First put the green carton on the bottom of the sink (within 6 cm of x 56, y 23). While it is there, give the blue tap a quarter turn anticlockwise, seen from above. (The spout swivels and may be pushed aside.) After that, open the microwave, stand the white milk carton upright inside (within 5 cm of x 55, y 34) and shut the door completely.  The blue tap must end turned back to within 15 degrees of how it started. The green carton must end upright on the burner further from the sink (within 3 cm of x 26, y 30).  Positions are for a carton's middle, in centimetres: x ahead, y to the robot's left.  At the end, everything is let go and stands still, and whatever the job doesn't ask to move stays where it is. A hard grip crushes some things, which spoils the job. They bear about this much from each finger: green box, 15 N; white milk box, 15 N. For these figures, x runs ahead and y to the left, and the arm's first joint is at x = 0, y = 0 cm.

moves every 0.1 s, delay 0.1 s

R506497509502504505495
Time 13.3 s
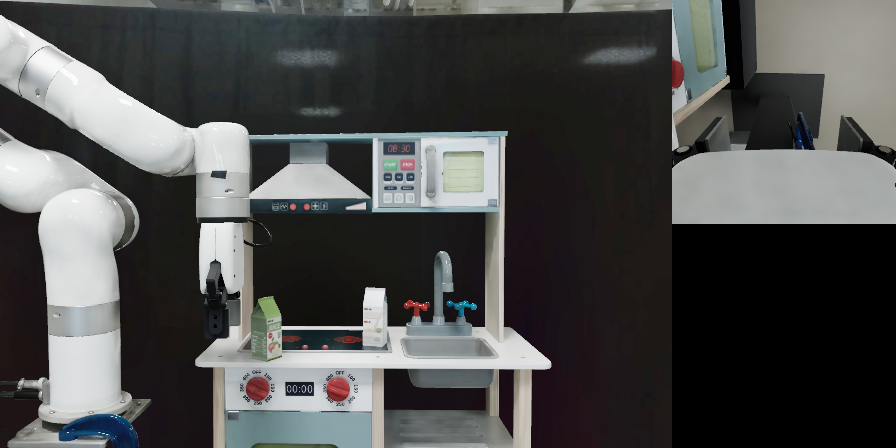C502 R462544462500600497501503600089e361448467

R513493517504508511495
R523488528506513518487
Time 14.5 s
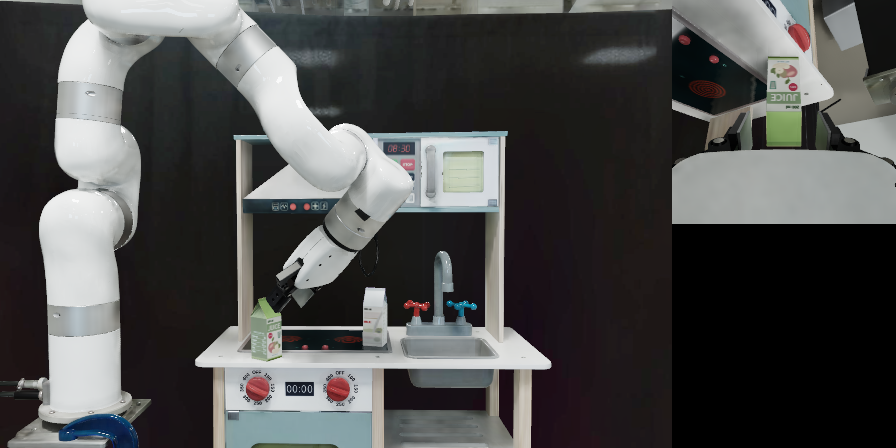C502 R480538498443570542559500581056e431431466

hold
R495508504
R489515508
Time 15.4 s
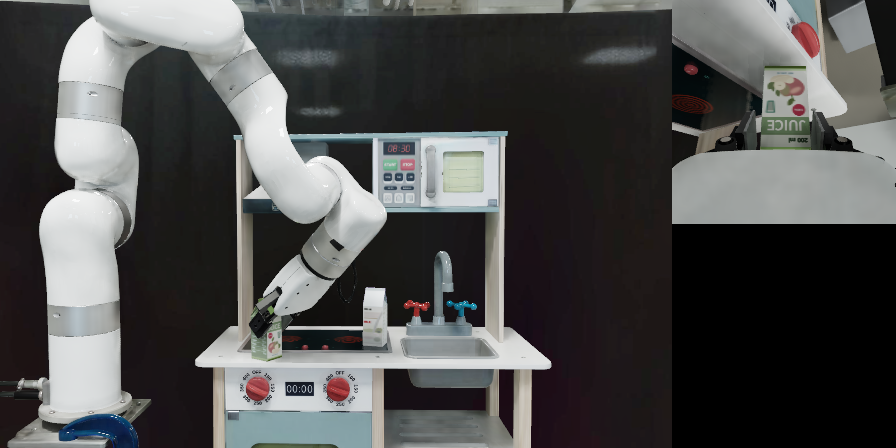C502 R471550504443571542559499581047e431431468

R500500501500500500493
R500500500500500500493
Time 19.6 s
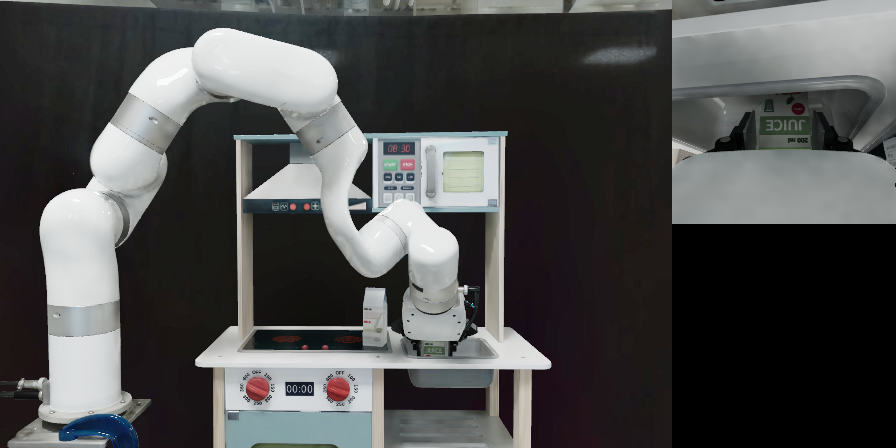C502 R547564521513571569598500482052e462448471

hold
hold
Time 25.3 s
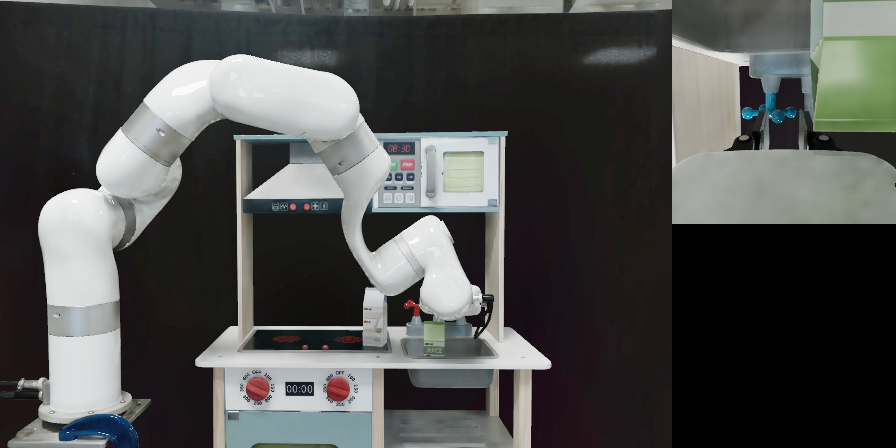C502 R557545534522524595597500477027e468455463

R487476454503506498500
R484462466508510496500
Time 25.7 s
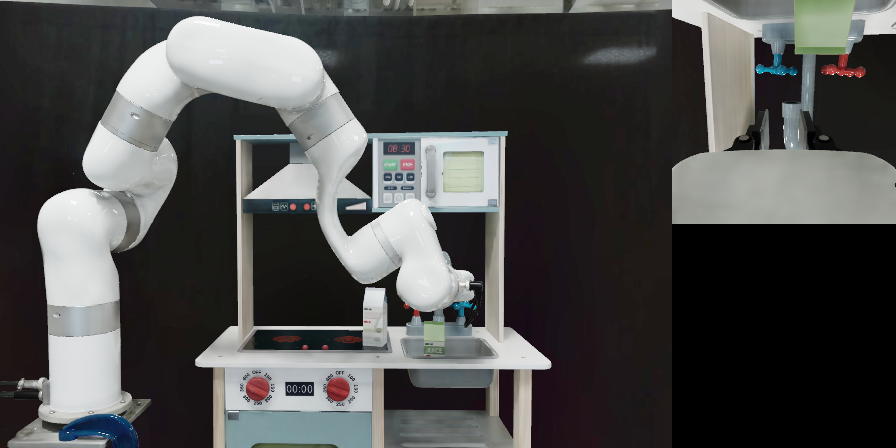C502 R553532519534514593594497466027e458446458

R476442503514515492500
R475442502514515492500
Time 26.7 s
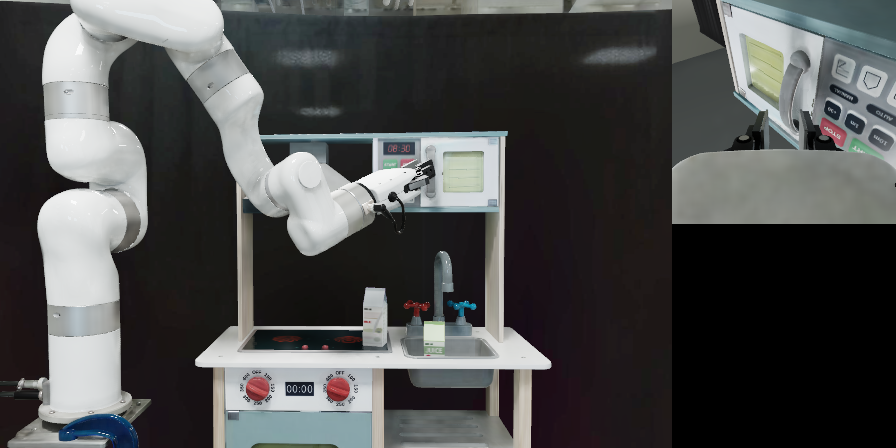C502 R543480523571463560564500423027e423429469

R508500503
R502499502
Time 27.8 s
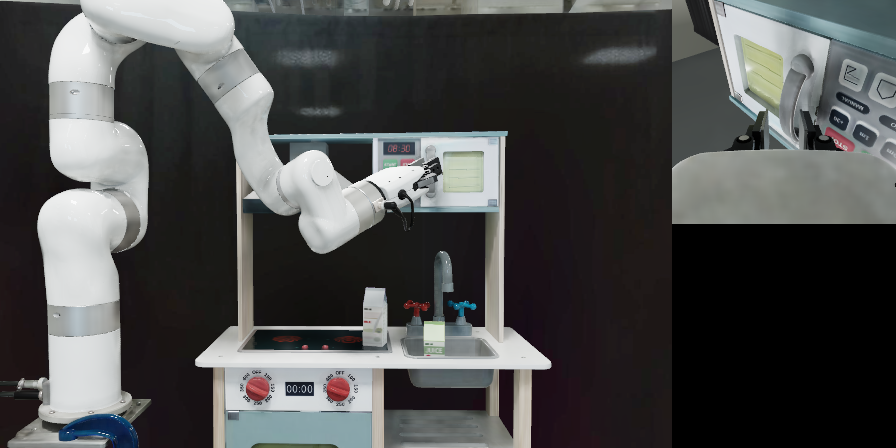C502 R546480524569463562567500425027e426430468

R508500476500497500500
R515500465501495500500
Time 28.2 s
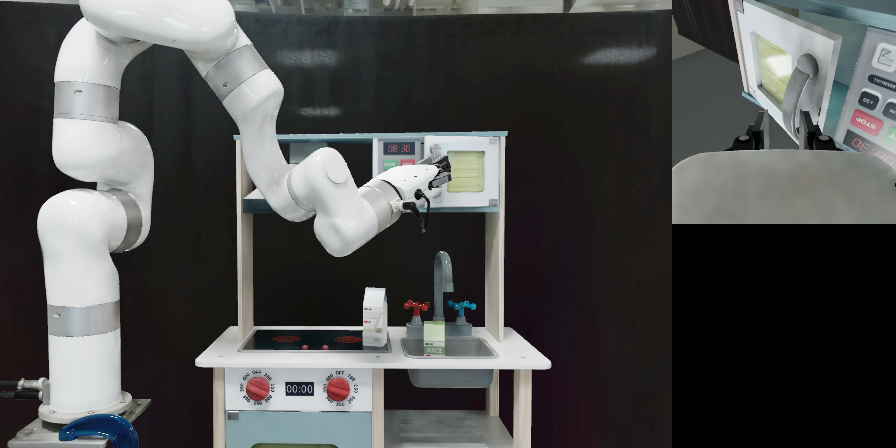C502 R549480515562463569574500433027e431431464

R528499465500489499500
R532499469500487499500
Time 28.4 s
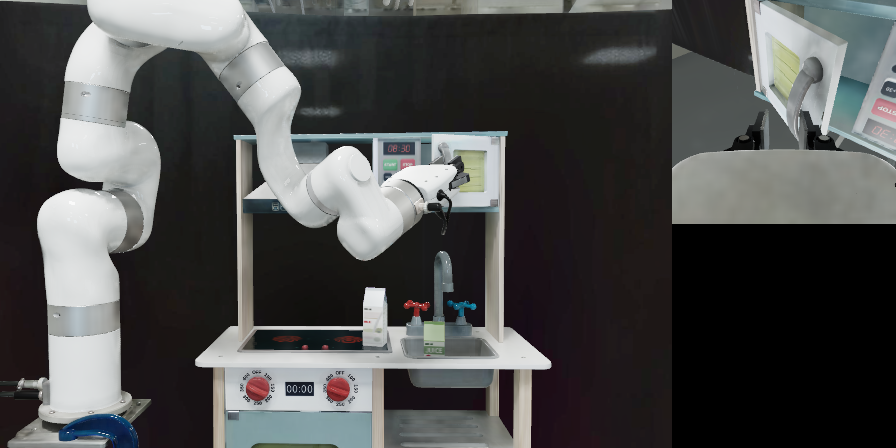C502 R553480508555463575580501441027e438433460

R535499473500485499500
R538498478500482499500
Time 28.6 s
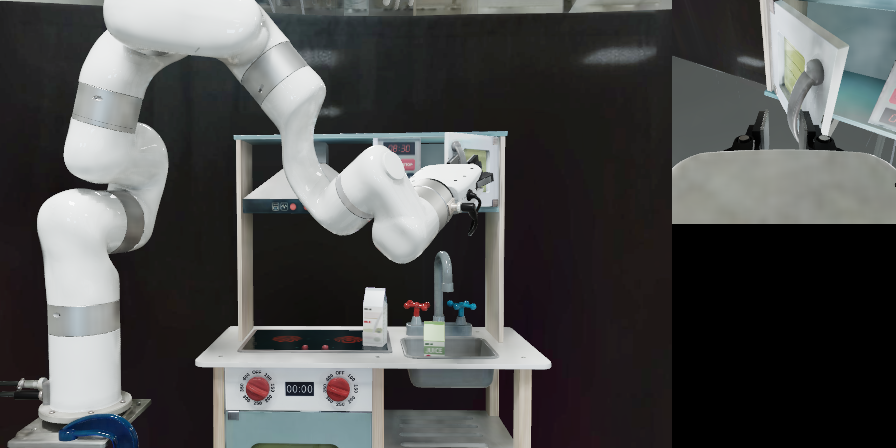C502 R559480503546463581587501451027e446438456

R539499482500481499500
R540498487500480498500
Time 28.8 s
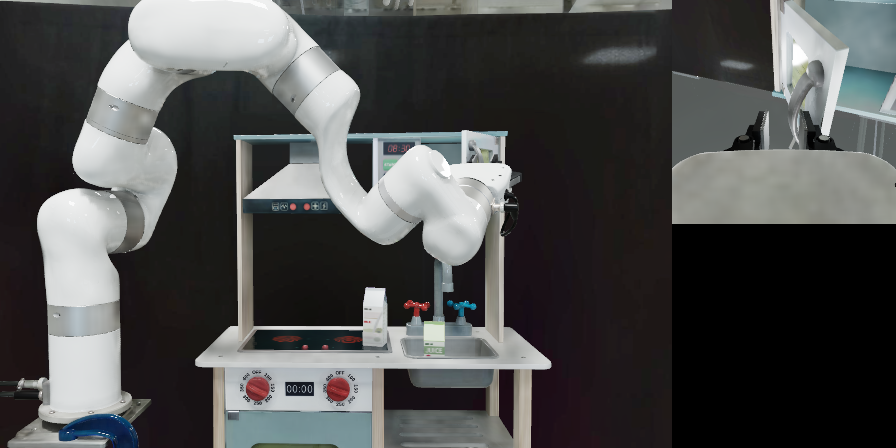C502 R566480499533463587593501465027e456446451

R540499492500478498500
R534499496500483498500
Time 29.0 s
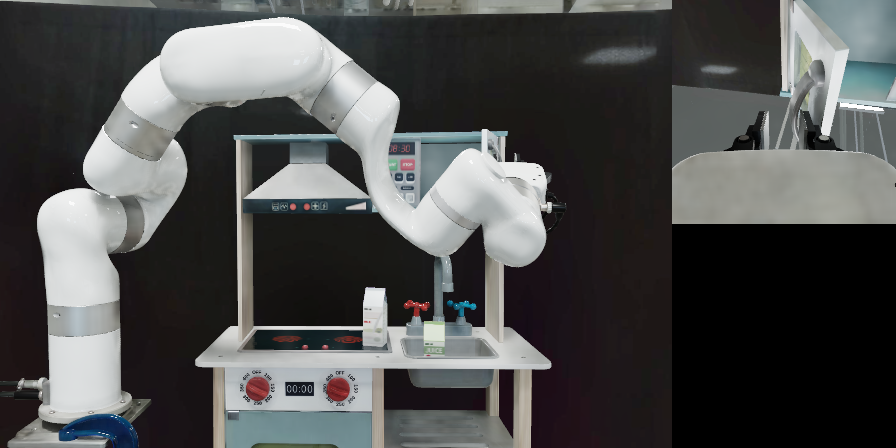C502 R574480497518463591598502481027e467457448

R527499499500487497500
R514497500500493497500
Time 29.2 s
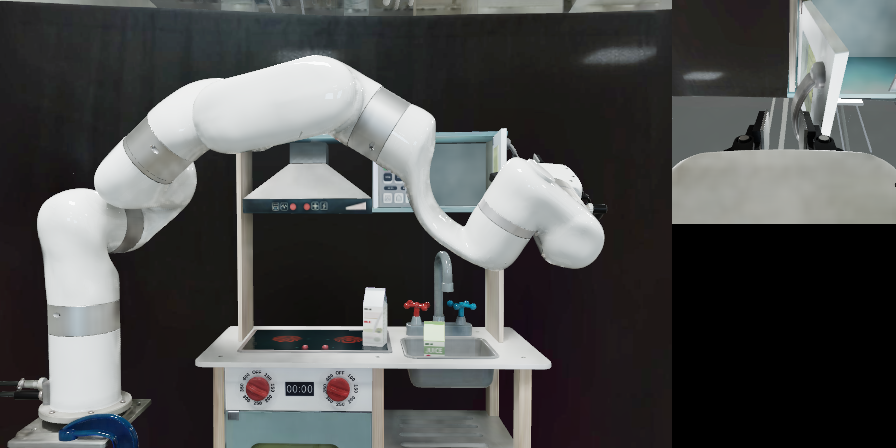C502 R582480497504463593600502496027e477473446

R504499500
R500498499
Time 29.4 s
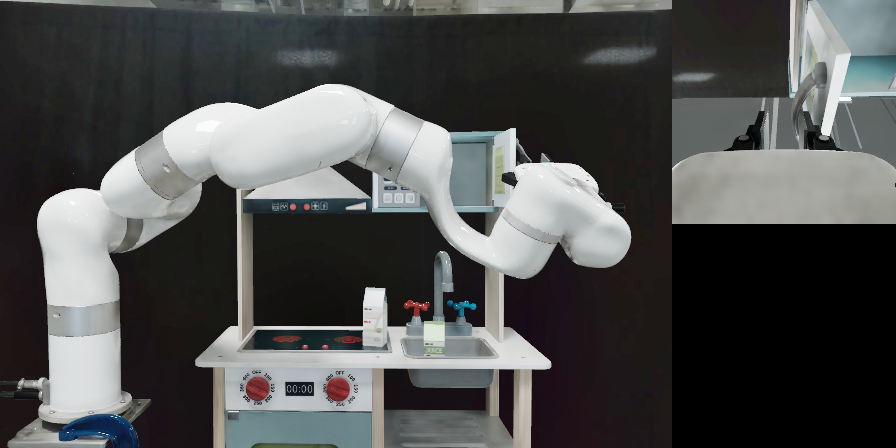C502 R583480497503463593600500497027e479478447

hold
hold
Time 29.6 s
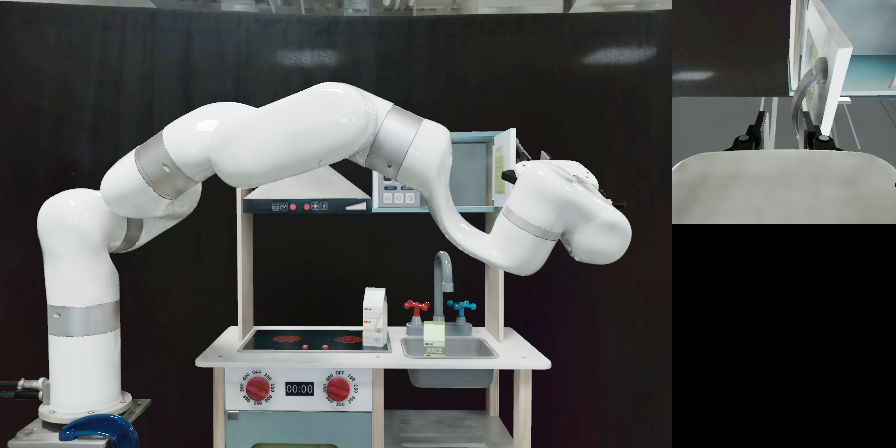C502 R583479497503463593600500497027e479478447

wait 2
R501502488
R502503477
R499518466495505501500
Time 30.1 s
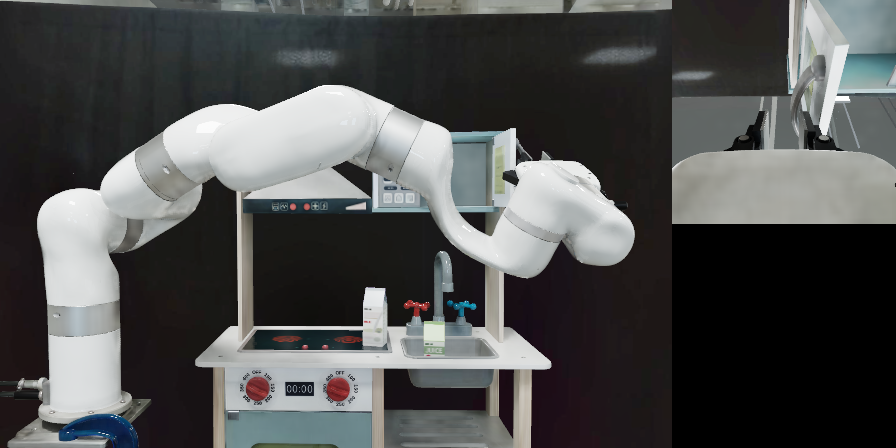C502 R583480493503463593600500497027e479479445

R494531463490510501500
R476536479489509502504
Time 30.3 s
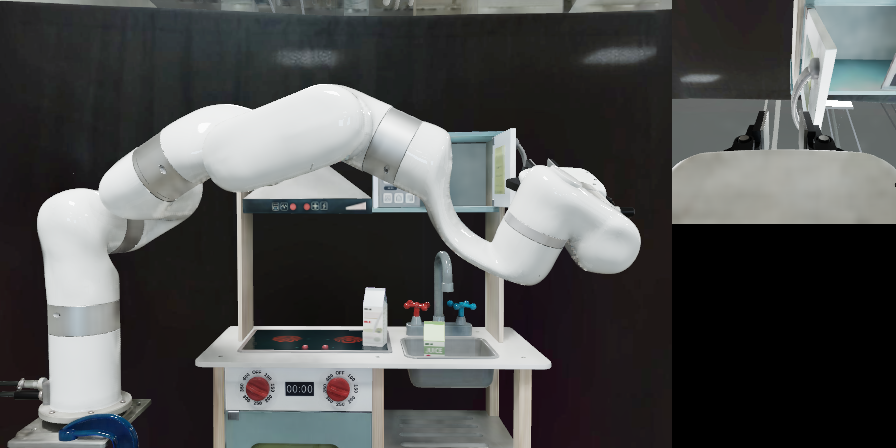C502 R582485487507468594600499492027e477477443

R459538500489505503500
R452537512491503505508
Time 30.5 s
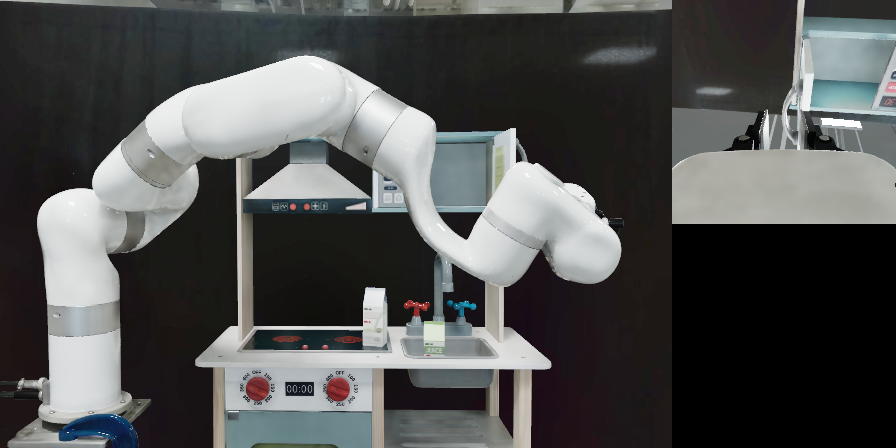C502 R576493484513476596599498486028e473468442

R451536512491503505506
R450536513491503504508
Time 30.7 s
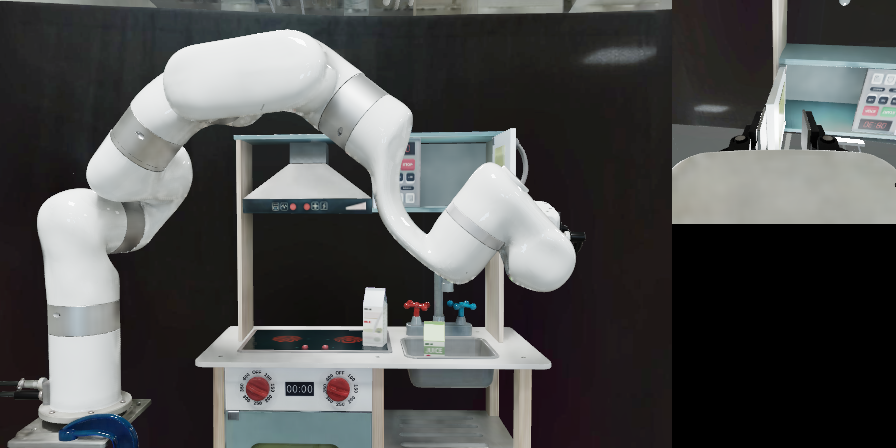C502 R566500486516484597599499484033e467459444

R451535513491503503505
R450536513491503504507
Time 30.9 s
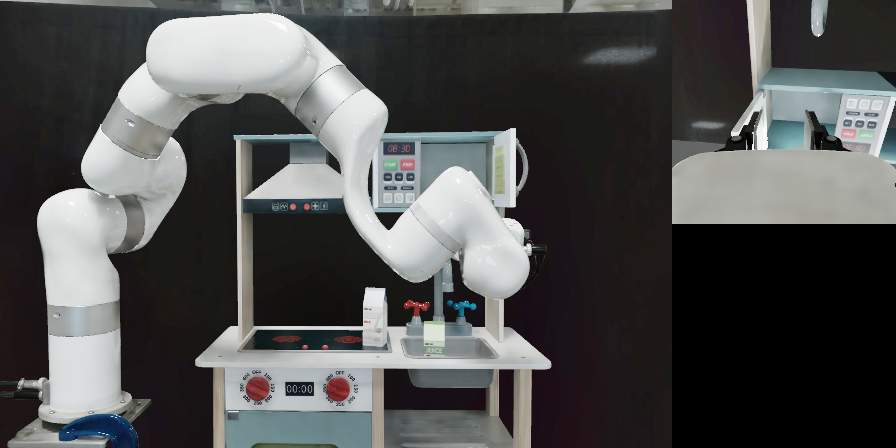C502 R556508489518491598598499482037e462451446

R450535513492503504505
R450535514492503504508
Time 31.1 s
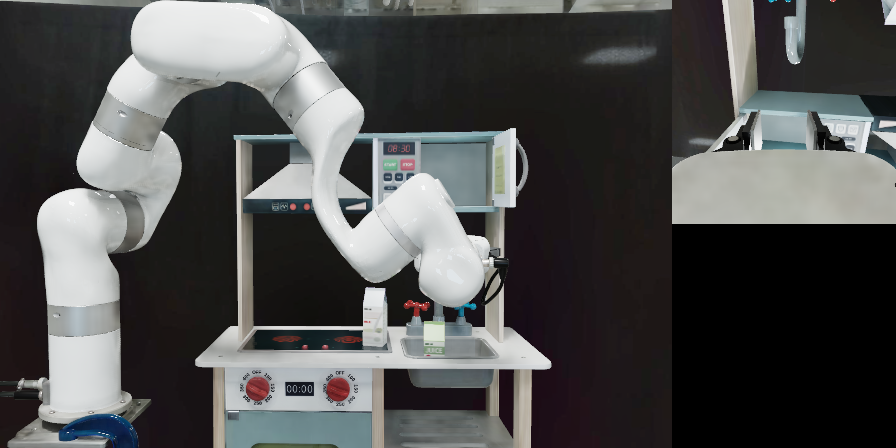C502 R546516491521499598598500479041e457446449

R450535514491503504505
R450535514491503504511
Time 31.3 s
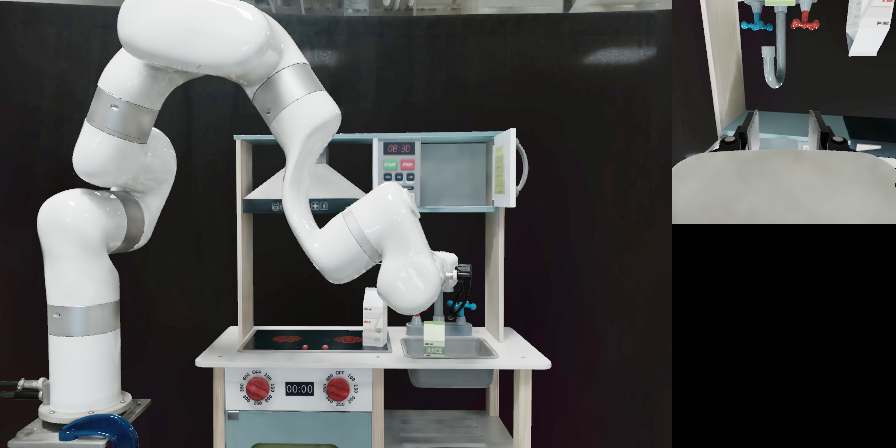C502 R537523494523506597597500477045e452442451

R450535514491503503509
R455534520491504503506
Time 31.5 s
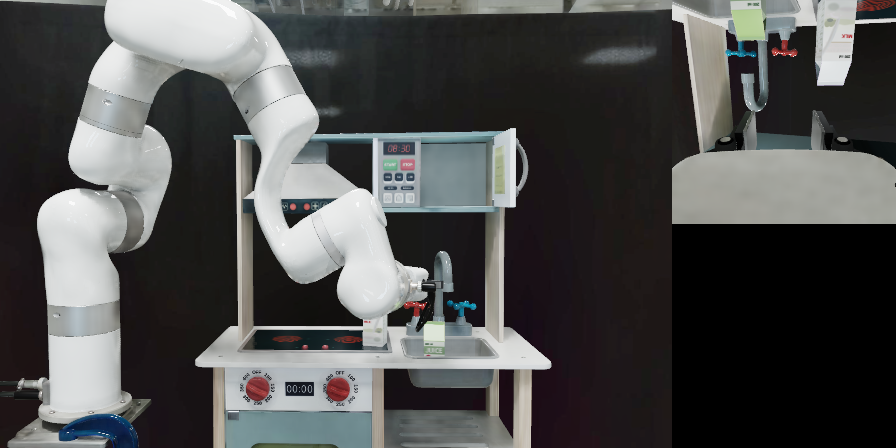C502 R527531497526514596597500474051e447438454

R461533525490504504500
R476524528492502503500
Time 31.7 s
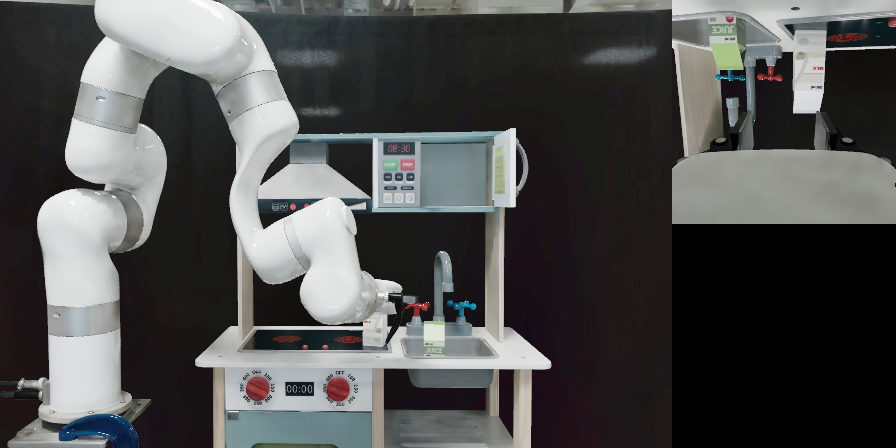C502 R517540502530524592595500469054e442436457

R492514527494501502500
R498506516497500501500
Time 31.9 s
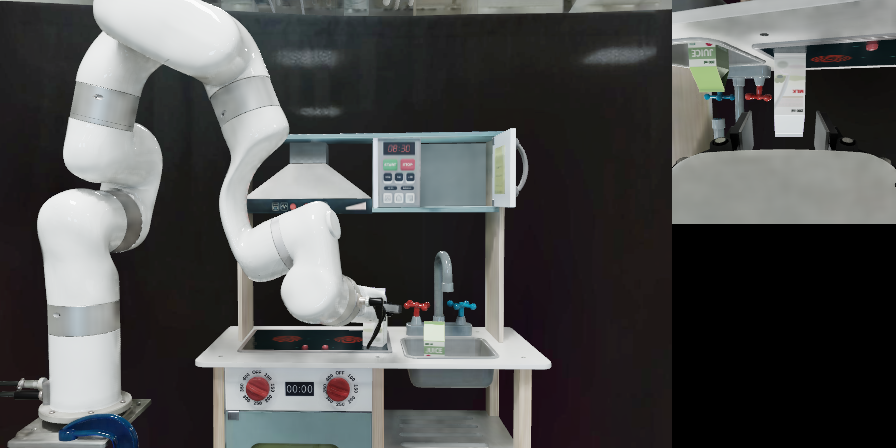C502 R515543506531528591595500468054e441435459

R497500506
hold
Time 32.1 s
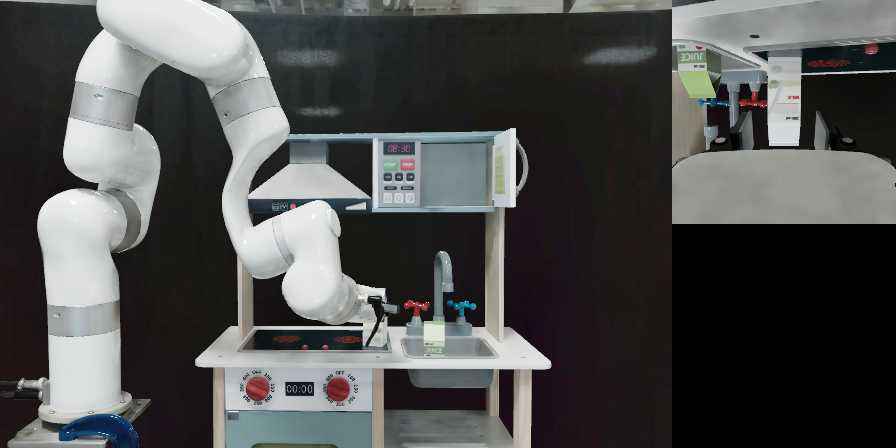C502 R515544509530529591595500468054e441434460

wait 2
R503503510
R506506519
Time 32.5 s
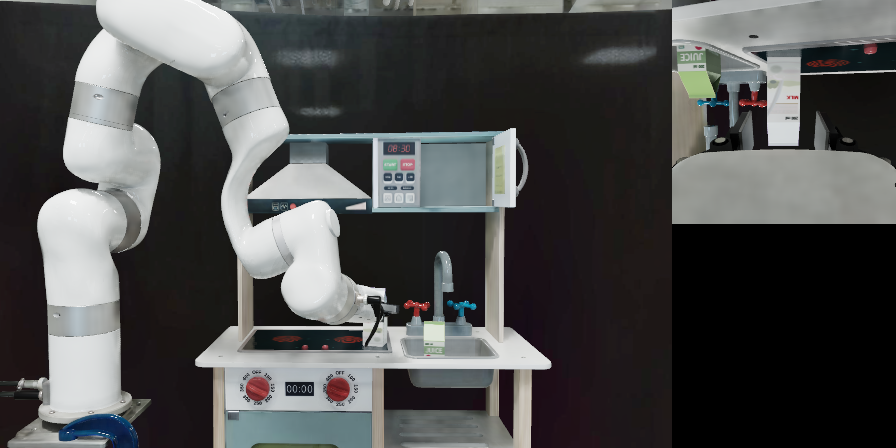C502 R515544509531529591595500468054e441435460

R507508528500499500495
R509509530500499500495
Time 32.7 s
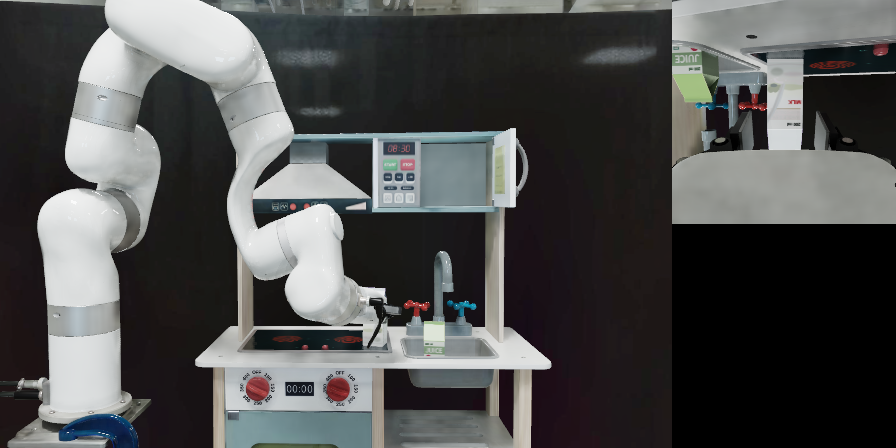C502 R517545513531529590594500467054e443435461

R507509530500499500493
R506508526500499500493
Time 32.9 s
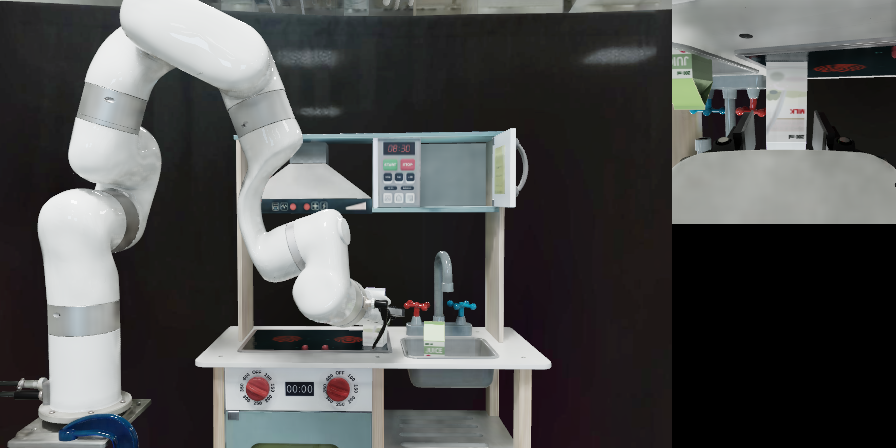C502 R519548521531529590594500467049e446437463

R503504515500499500493
R501501505500499500493
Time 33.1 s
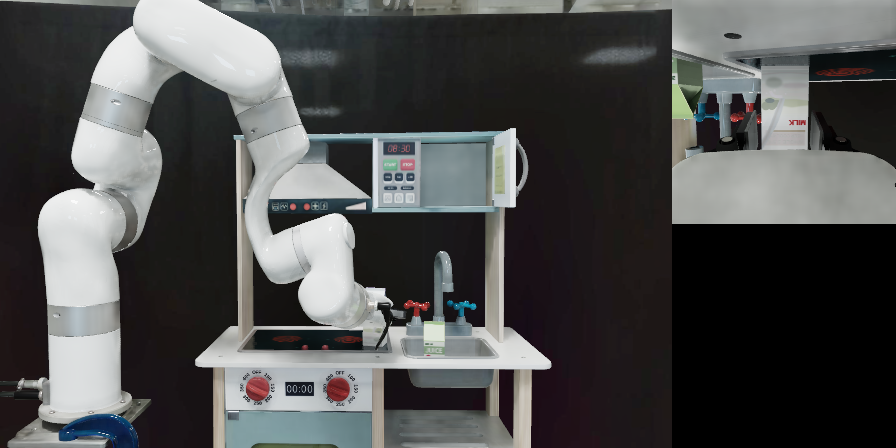C502 R520549524531529591595500468045e448438463

R500500500500500500493
R500500500500500500493
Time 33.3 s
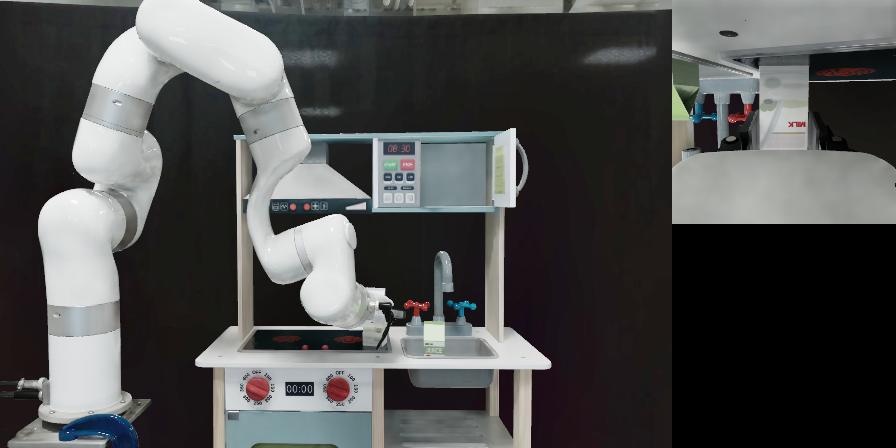C502 R520549524530529591595500468041e448438464

R500500500500500500493
R500500500500500500493
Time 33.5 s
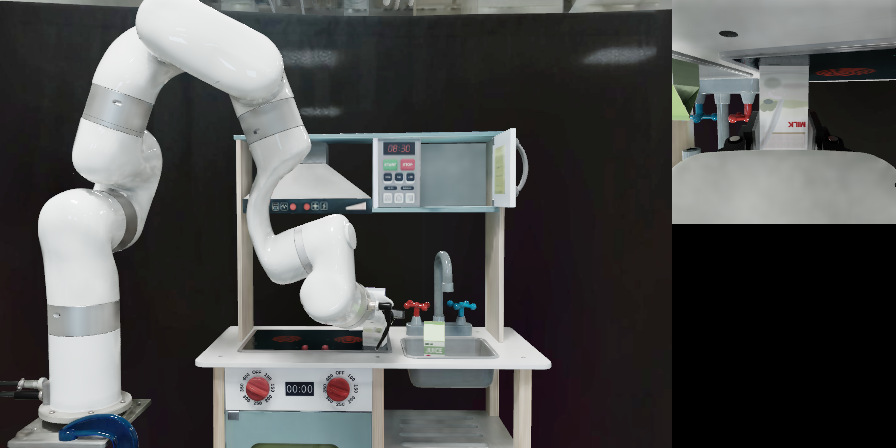C502 R520549524530529591595500468037e448438464

R500500500500500500493
R500500500500500500493
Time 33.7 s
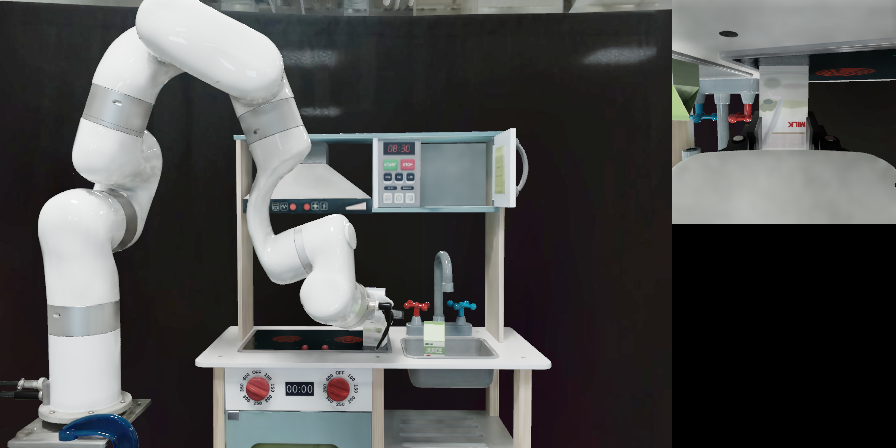C502 R520549524530529591595500468033e448438464

R500492499500500500493
R500485498500500500493
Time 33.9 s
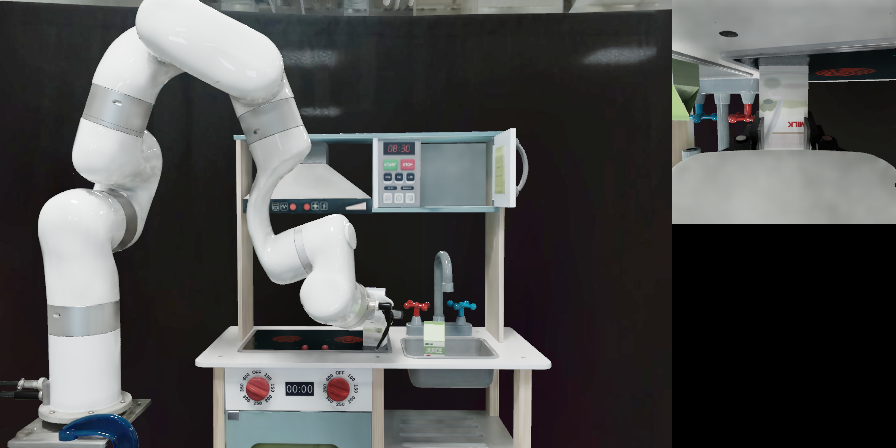C502 R520548524530529591595500468030e448438464

R501482498500500499495
R500482498500500499495
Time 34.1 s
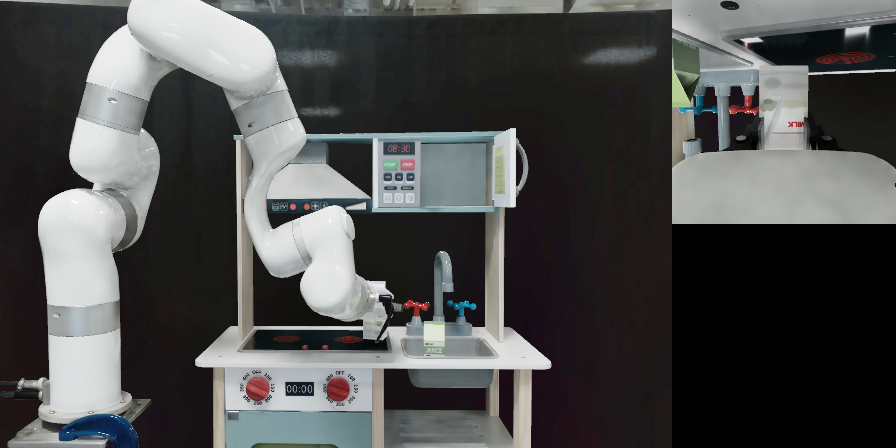C502 R520545524530529591595500468030e445436464

R500489499500500500507
R500497499
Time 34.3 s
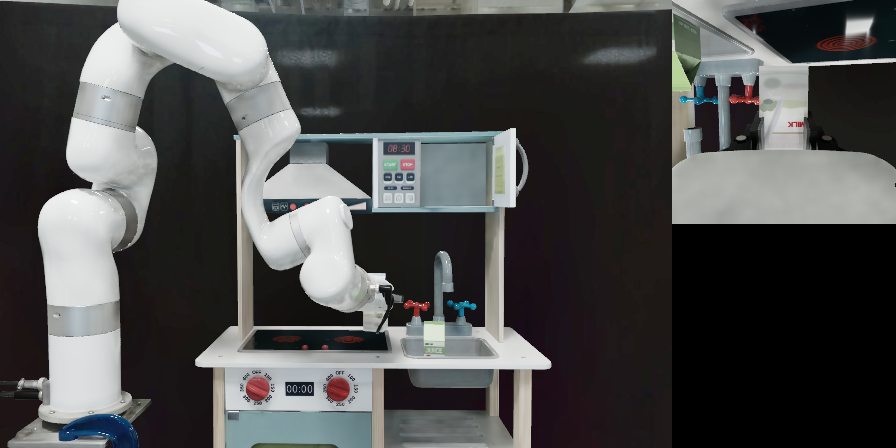C502 R520542524531529591595500468030e442435464

hold
hold
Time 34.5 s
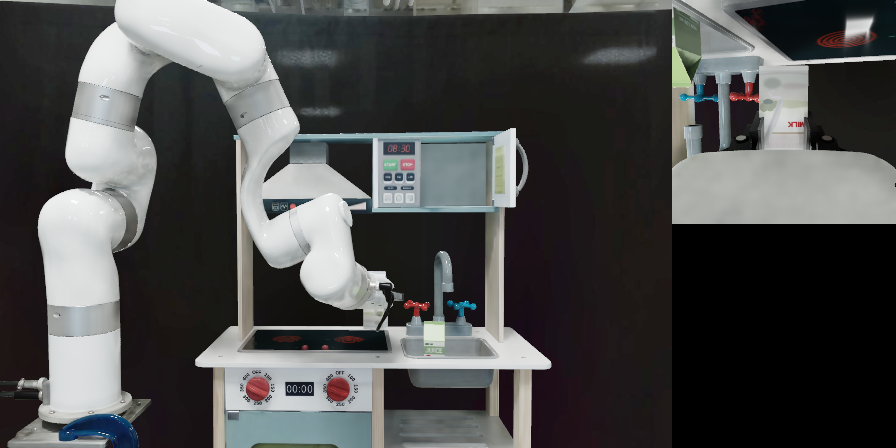C502 R520541523530529591595500468030e442435464

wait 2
R504491496500497500500
R509482491500494500500
R523465484500493498500
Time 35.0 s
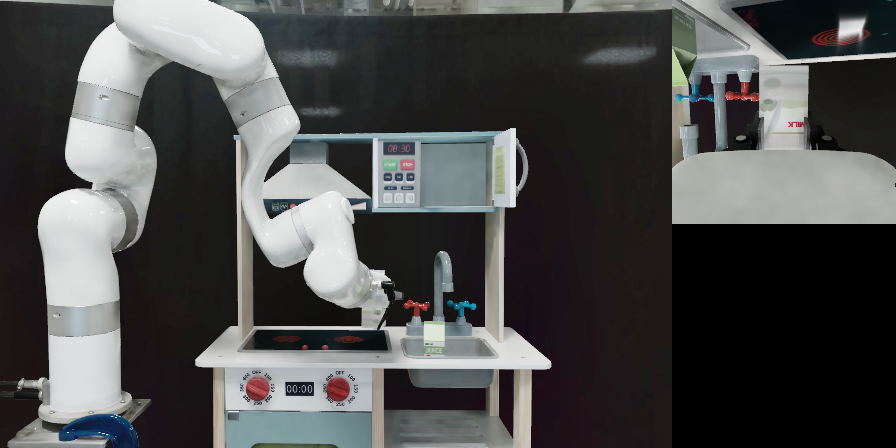C502 R521538522525529592596501473030e441434463

R528454482500491498500
R534447483499491497500
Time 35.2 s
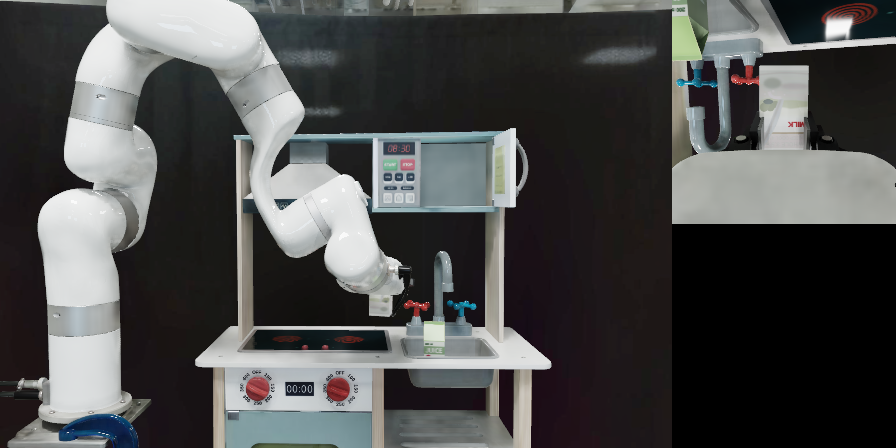C502 R524532520520529594598502479030e440434463

R535446486499493498500
R535444491500495498500
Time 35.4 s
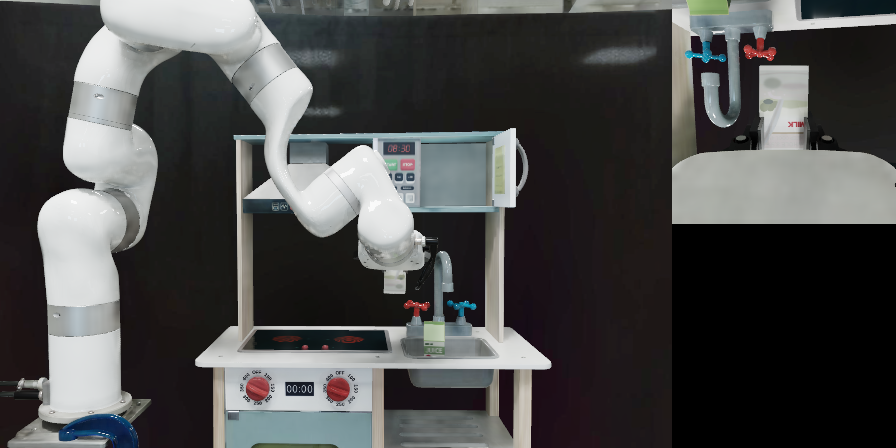C502 R532518516512530595599502487030e440434462

R535444494500495497500
R534445496500495497500
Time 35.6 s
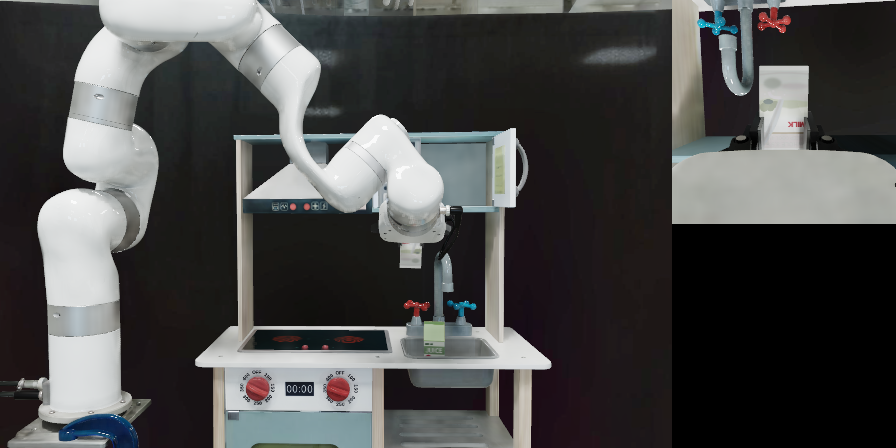C502 R538507515508530595600502491030e441435461

R534445495500496498500
R531451507500497498500
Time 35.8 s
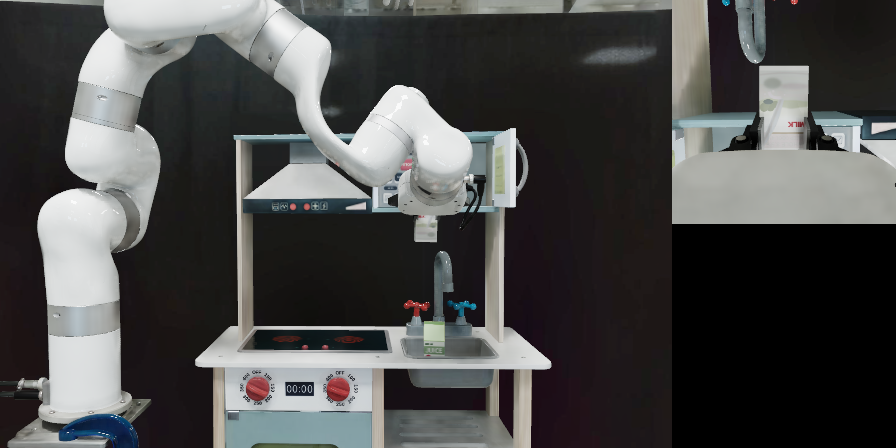C502 R543498514506529595600502493030e443435461

R530456519500497498500
R518473537500497498500
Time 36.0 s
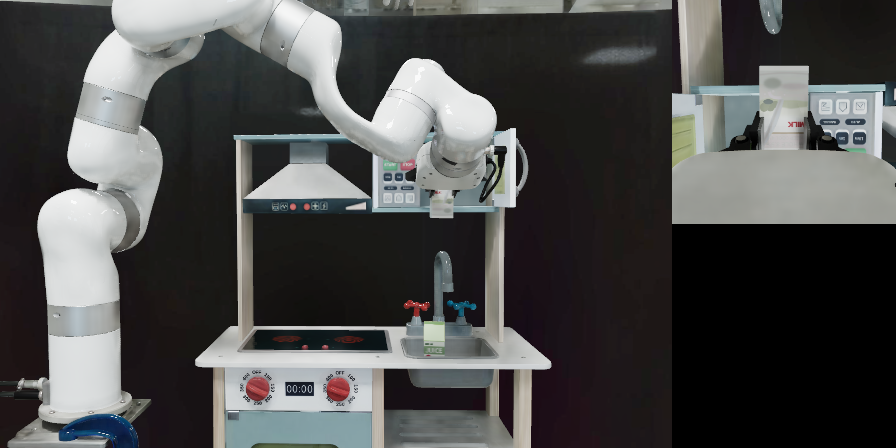C502 R550489516505529595600502495030e445437461

R510488545
R501497544
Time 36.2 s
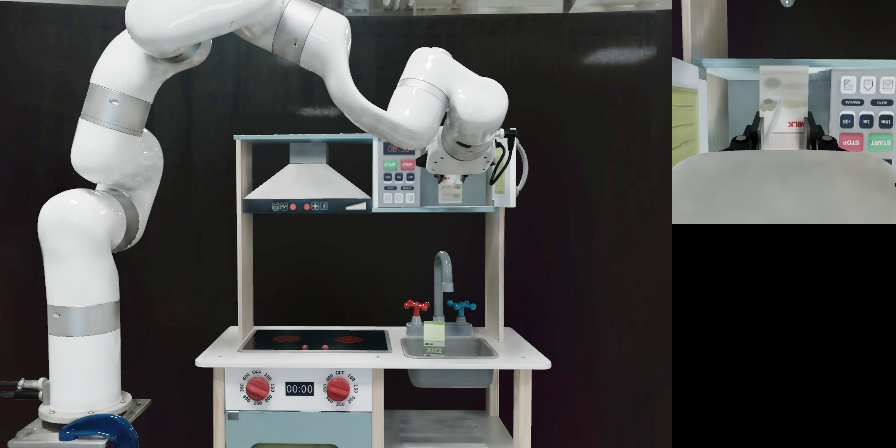C502 R554484526504530595600500496031e448438463

R500499538
R500501532
